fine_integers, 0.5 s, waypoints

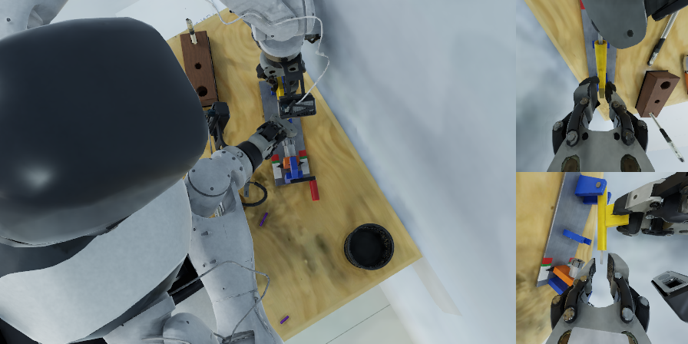R 351 28 107, 82 20 -54, 50 21 84, 20. L 389 110 103, -8 -19 -98, -93 37 0, 10. Camera 155 -197 1359, 8 14 -99, 86 -51 0
35103,2849,10747,13492,18821,9649,1994,38910,10962,10309,16644,-24514,1669,973

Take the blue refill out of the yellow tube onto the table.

35282,2941,10666,13540,18805,9687,0,38948,10919,10408,16654,-24516,1710,0
